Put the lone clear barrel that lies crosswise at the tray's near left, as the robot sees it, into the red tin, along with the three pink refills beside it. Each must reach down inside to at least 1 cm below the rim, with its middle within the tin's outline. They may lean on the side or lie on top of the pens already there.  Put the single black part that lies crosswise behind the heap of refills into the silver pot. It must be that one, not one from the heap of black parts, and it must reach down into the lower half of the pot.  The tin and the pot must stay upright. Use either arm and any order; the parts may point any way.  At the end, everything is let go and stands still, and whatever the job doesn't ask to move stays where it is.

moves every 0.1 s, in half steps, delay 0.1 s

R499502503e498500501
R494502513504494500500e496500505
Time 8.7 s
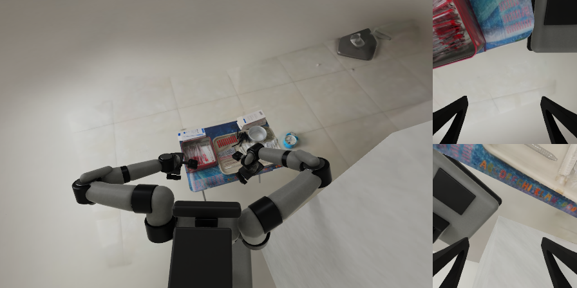C559 R542774364499600498576502565089e580668324 L452771371500600505495505400089e396684316

R492508526508488502500e493504509
R490514538510484506500e492506514
R484520547510480506500e491510520
R480522552512474504500e487514524
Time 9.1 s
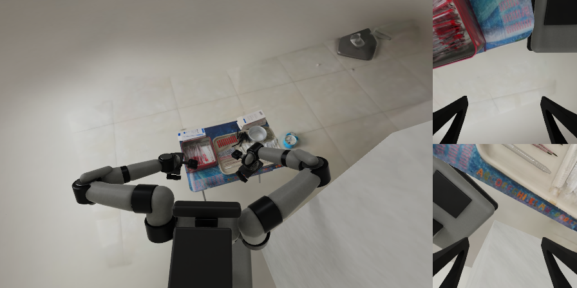C559 R541776369497600503571500571089e579668325 L452771371500600505495505400089e396684316

R473522556513468506500e485514525
R469522558511462507500e483516526
R468522556510460506500e481518527
R464524549509456504500e481520527
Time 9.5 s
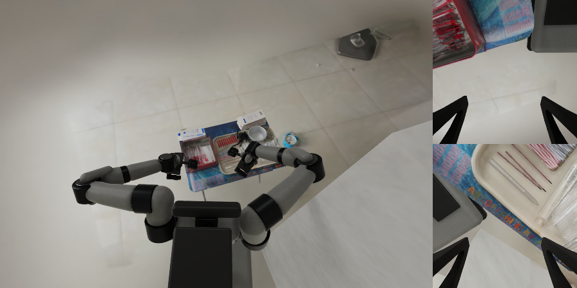C559 R538781380492599509553496585089e576671330 L452771371500600505495505400089e396684316

R463524543505452501500e480520528
R464524538503450501500e479520527
R466524532501450497500e479520527
R470524525499452494500e478520525
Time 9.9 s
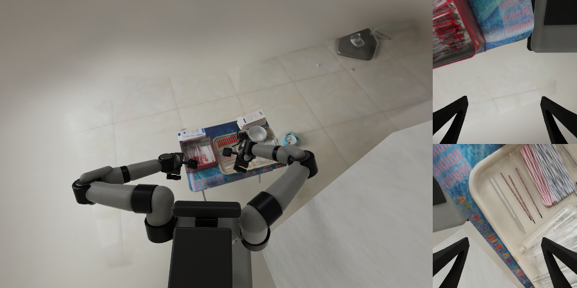C559 R533786389489599509523494597089e573675335 L452771371500600505495505400089e396684316

R474522518498452492500e478520522
R480520514497456490500e480518521
R486518511496460489500e481516518
R489516509496466489500e483514515
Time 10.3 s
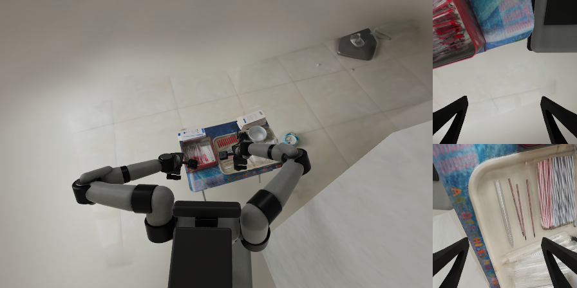C559 R531790392494600504491496600089e570679338 L452771371500600505495505400089e396684316

R488512507495472491500e487512513
R491508505496478493500e489508509
R491502505500486496500e492504507
R490500503502494499500e495500503
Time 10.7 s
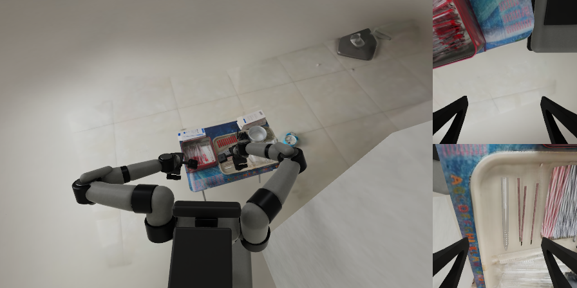C559 R531793393500600500474500597089e568681341 L452771371500600505495505400089e396684316

R490498503
R492498502
R492498502
R492498502
R494498501
hold
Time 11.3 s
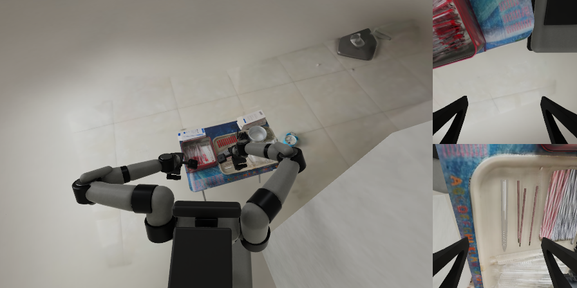C559 R530793393500600500473500596089e567682341 L452771371500600505495505400089e396684316

hold
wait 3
R500506500500500500460
R499514498500500500460
R500516500500500500460
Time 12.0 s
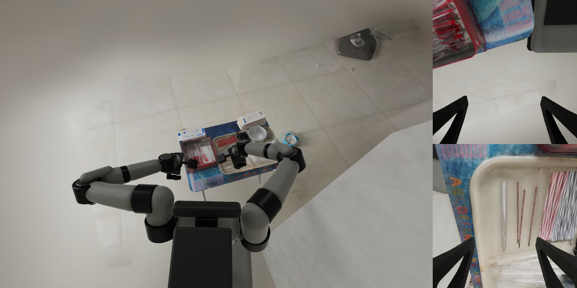C559 R530793393500600500473500596064e567682341 L452771371500600505495505400089e396684316

R499518498500500500463
R500518500500500500478
R500518500500498500493
R503518501
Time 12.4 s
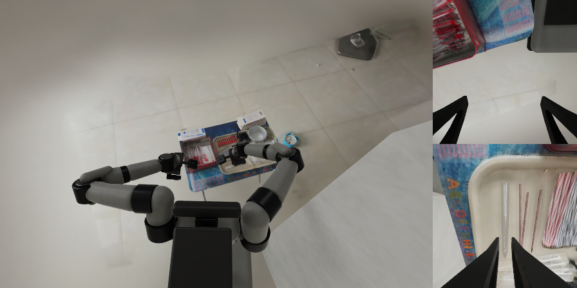C559 R530797393500600499473501596015e566684342 L452771371500600505495505400089e396684316

R501518502
R501522502
R500526500
R499522498
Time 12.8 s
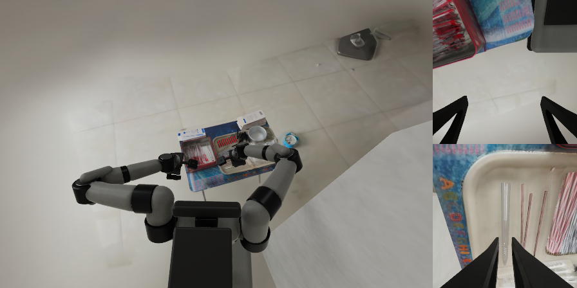C559 R530800393500600499472501596015e566687343 L452771371500600505495505400089e396684316

R500516500
R499508503502500499491
R501504502502500499491
hold
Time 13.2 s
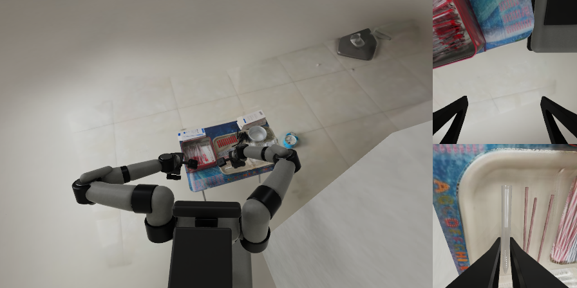C559 R530803393500600499472501596009e565689343 L452771371500600505495505400089e396684316

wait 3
R500490500
R500476500
R504438502
R505402504
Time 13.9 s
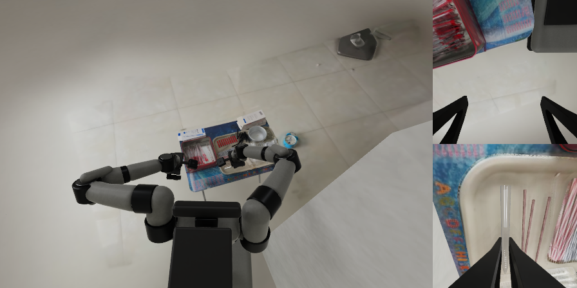C559 R529800393500600500471500596008e566687343 L452771371500600505495505400089e396684316

R497394511
R486406511
R486448504
R495480499
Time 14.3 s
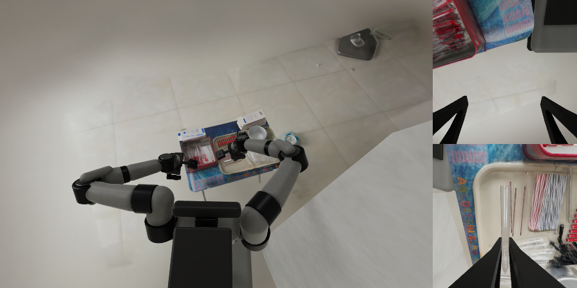C559 R527782395501600502471499596008e567675339 L452771371500600505495505400089e396684316

R502498496
R503500493
R503500493
R503500493
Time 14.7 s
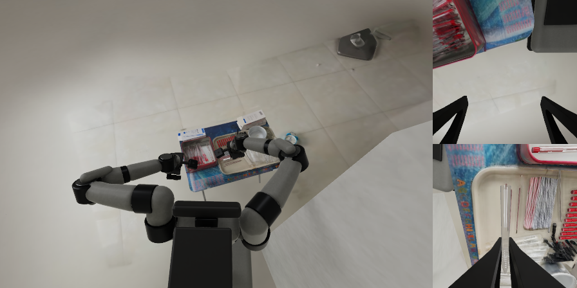C559 R527781396500600502471498596008e567674339 L452771371500600505495505400089e396684316

R502500496
hold
hold
hold
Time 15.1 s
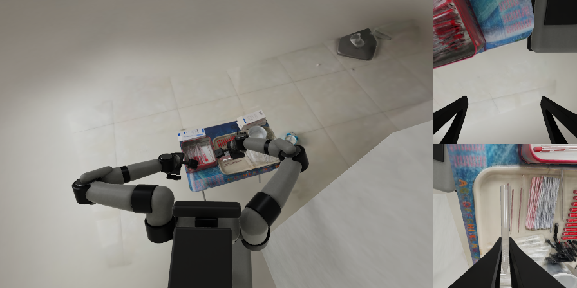C559 R527781395500600501472499596008e565675340 L452771371500600505495505400089e396684316

R490502503e494504506
R462508518e474514523
R421514535501498497500e443528541
R375516544e413540554
R344514535503496501500e398544551
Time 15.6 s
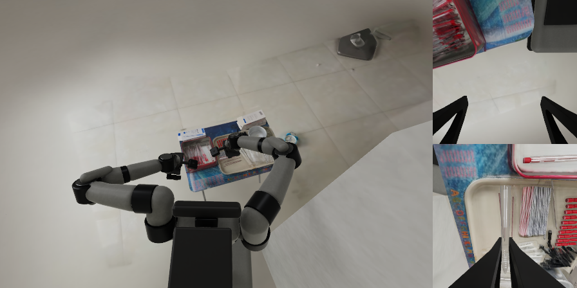C559 R518783399503600501472500596008e559677344 L452771371500600505495505400089e396684316

R332512519501498502500e391546544
R335508501498500504500e396542532
R362504491497500507500e414532519
R411502490e444520508
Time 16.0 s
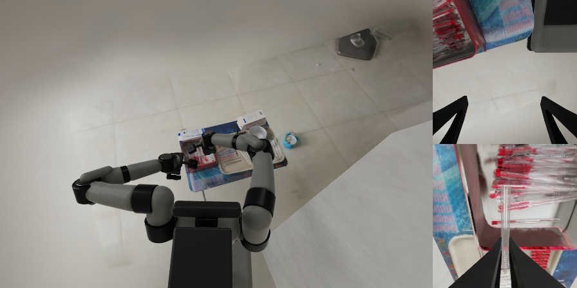C559 R488784403502600501472499596008e541685351 L452771371500600505495505400089e396684316

R463502496e476508503
R496500505
R501500506
R498498504
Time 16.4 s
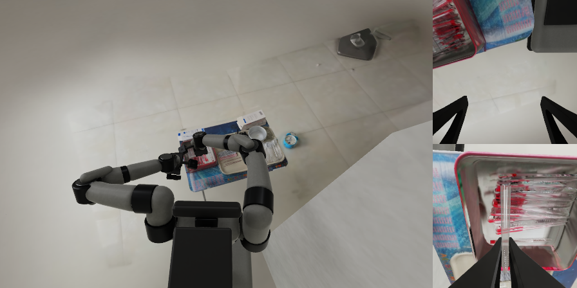C559 R480784402500600500472500596008e535687352 L452771371500600505495505400089e396684316

R500498504
R500500504
hold
hold
hold
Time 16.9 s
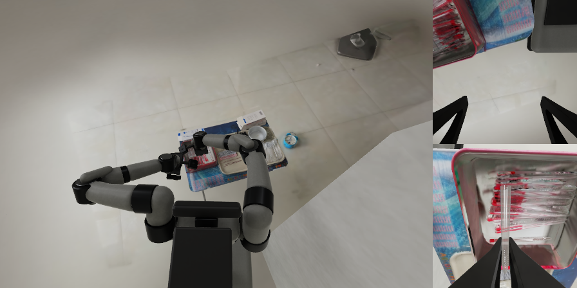C559 R480785402500600501472499596008e535687352 L452771371500600505495505400089e396684316

hold
R498512501
R500524500
R499530498
R495530499
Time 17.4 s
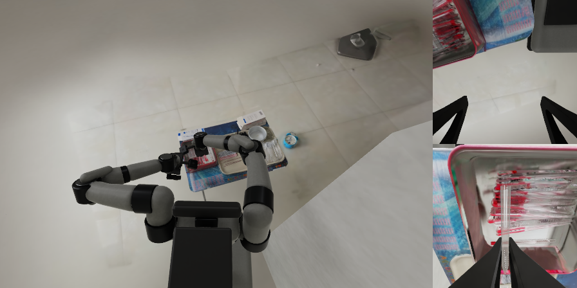C559 R481787402500600499474501597008e535689353 L452771371500600505495505400089e396684316

R497532502
R497532499
R497532499
R498524501
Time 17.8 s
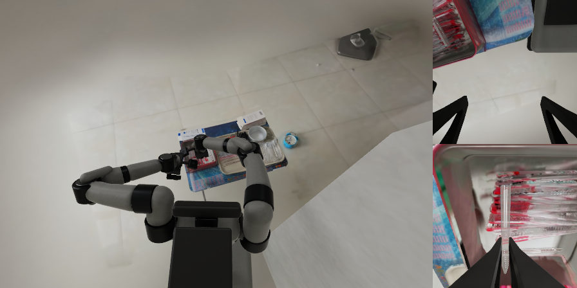C559 R481793402500600499475501597008e533693353 L452771371500600505495505400089e396684316

R498512501502498499512
R497504502502498499511
R498500504503498501508
hold
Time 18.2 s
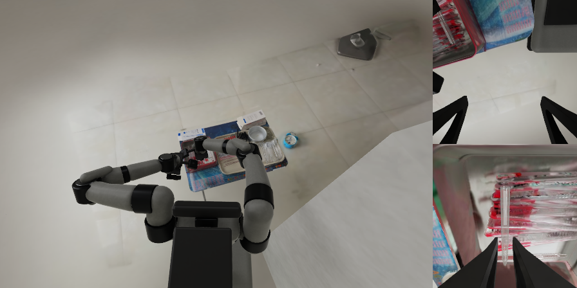C559 R481796401500600499474501597018e533695353 L452771371500600505495505400089e396684316

hold
hold
R498490501
R498480501
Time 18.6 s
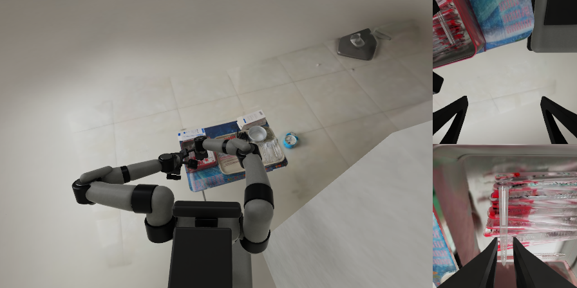C559 R480796402500600499474501597018e533694353 L452771371500600505495505400089e396684316

R507452500
R518426503
R556420504500502500516
R593428503499504498516
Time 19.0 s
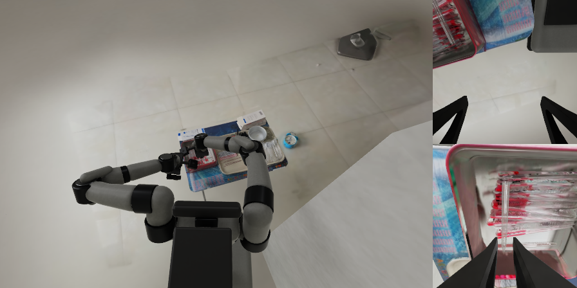C559 R482786402499600501472499596022e537688352 L452771371500600505495505400089e396684316

R611436503499504498509
R606440502
R560462499
R522484498
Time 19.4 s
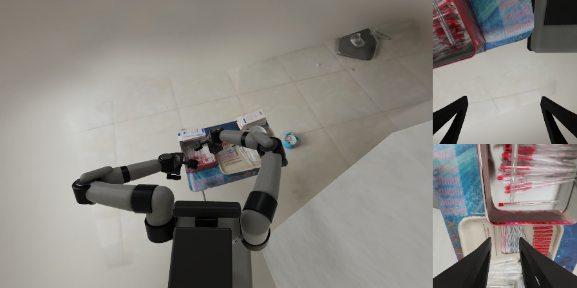C559 R501774403500600502474498597033e550676348 L452771371500600505495505400089e396684316

R495498491
R494502490
R495502491
R495502491
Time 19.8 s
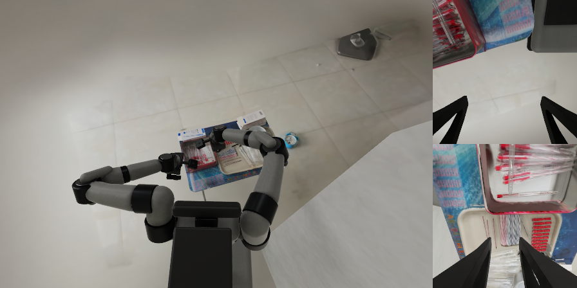C559 R503773404500600502474498597033e551674346 L452771371500600505495505400089e396684316

R496500493
R499500494
R499500498
hold
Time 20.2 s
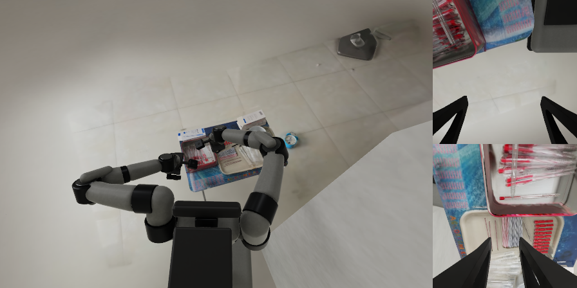C559 R502773403500600501474499597033e552675347 L452771371500600505495505400089e396684316

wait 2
R507506503e505506501
R520524507501498502500e520524502
R540548509e540546501
R564570510499498503500e556566497
R578588502e565576492
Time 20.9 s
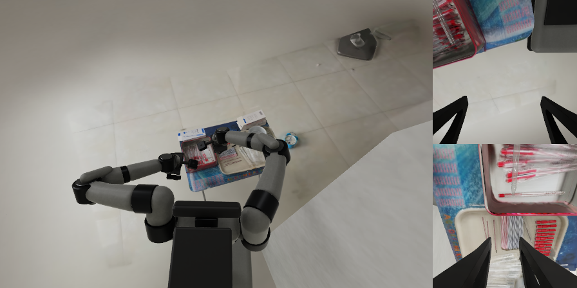C559 R506779404499600501472498596033e556680347 L452771371500600505495505400089e396684316

R589596493500500500500e562578484
R589592484498500497500e558570480
R573574482498498497500e544556481
R546546487e529536485
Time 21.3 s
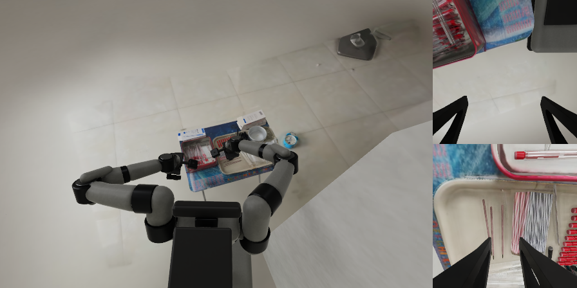C559 R523796402500600500471500596033e567694344 L452771371500600505495505400089e396684316

R519520493e512516493
R505502501
R500496507
R499496505
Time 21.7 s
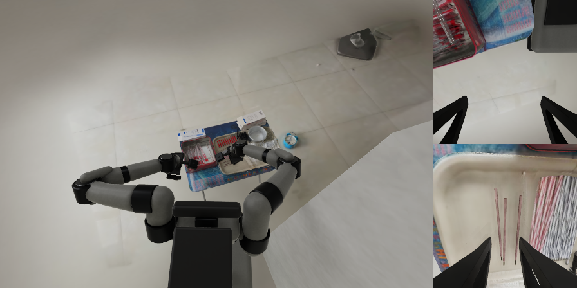C559 R527802400500600499471501596033e570698342 L452771371500600505495505400089e396684316

R500496507
R501496506
R501496506
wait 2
R497500502
R497506502
R498514501
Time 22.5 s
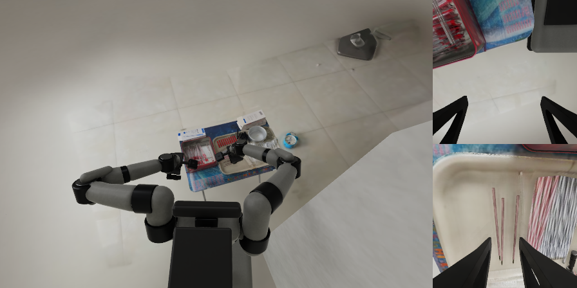C559 R527801401500600499470501595033e570698343 L452771371500600505495505400089e396684316

R498518501
R501522497
R503520498
R503514501
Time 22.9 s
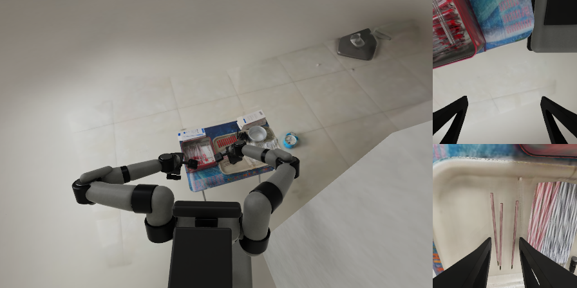C559 R526803401500600499469501595033e569700343 L452771371500600505495505400089e396684316

R501510502
R500508500
R502508499500500500472
R501508497500500500472
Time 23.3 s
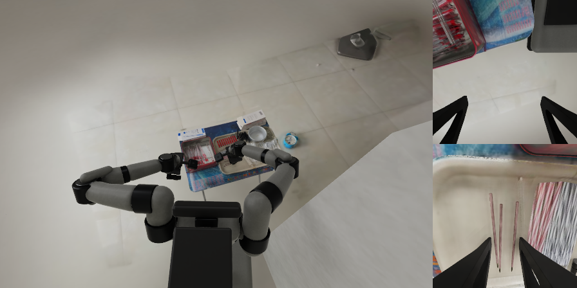C559 R526804401500600500469500595027e569700343 L452771371500600505495505400089e396684316

R502510496499500498486
R502508496
R502506496
R504506495
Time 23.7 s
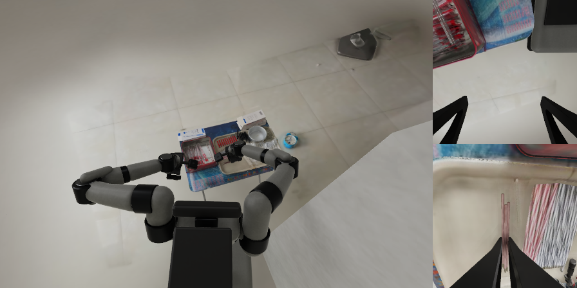C559 R525804402500600500469500595007e569700343 L452771371500600505495505400089e396684316

R504506495
R504506495
R504506495
R502506496
R500500500
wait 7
R500488500
R500476500
R501436502
R502400503
R492390514
R483400515
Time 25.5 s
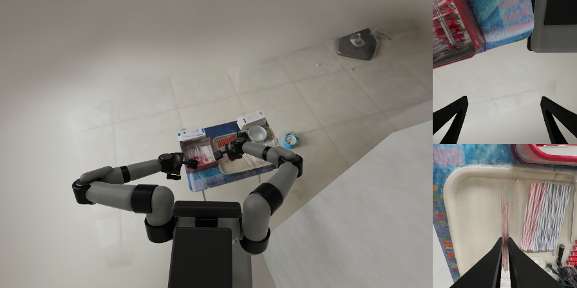C559 R525793401501600499468501595007e570694342 L452771371500600505495505400089e396684316

R482440506
R491476501
R501494502
R502496499
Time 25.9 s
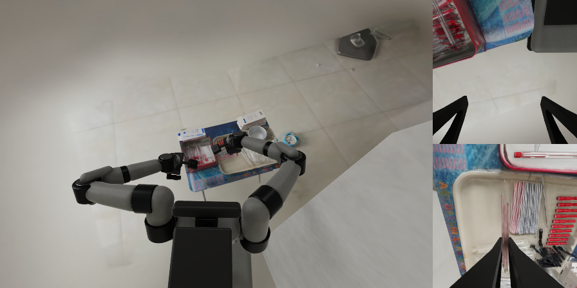C559 R522782403501600501468499595007e570687341 L452771371500600505495505400089e396684316

R501496497
R501496497
R502496499
hold
hold
